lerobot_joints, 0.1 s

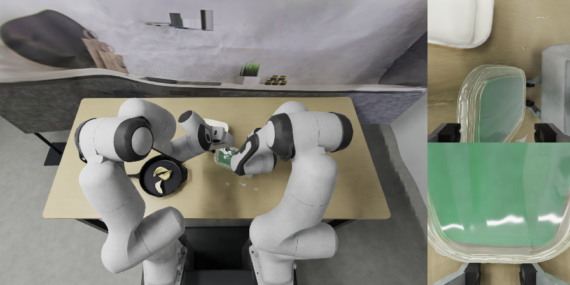R joints -8 27 13 -151 -3 179 -27, 403 -153 13, 2 10 -99, 98 -18 0, 35. L joints 30 28 -53 -142 -27 162 62, 428 -17 101, -9 -50 -86, -14 -85 50, 65. Camera -121 5 1142, 49 1 -87, -1 -100 -1
{"right_j1.pos": -7.6, "right_j2.pos": 26.7, "right_j3.pos": 13.1, "right_j4.pos": -151.2, "right_j5.pos": -3.2, "right_j6.pos": 178.5, "right_j7.pos": -27.5, "right_grip.pos": 44, "left_j1.pos": 30.3, "left_j2.pos": 28.2, "left_j3.pos": -52.8, "left_j4.pos": -141.6, "left_j5.pos": -26.8, "left_j6.pos": 162.3, "left_j7.pos": 62.2, "left_grip.pos": 83}

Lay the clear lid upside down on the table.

{"right_j1.pos": -7.8, "right_j2.pos": 26.8, "right_j3.pos": 13.4, "right_j4.pos": -151.1, "right_j5.pos": -3.1, "right_j6.pos": 178.9, "right_j7.pos": -27.5, "right_grip.pos": 46, "left_j1.pos": 31.6, "left_j2.pos": 29.1, "left_j3.pos": -54.6, "left_j4.pos": -141.5, "left_j5.pos": -27.9, "left_j6.pos": 162.1, "left_j7.pos": 63.4, "left_grip.pos": 82}
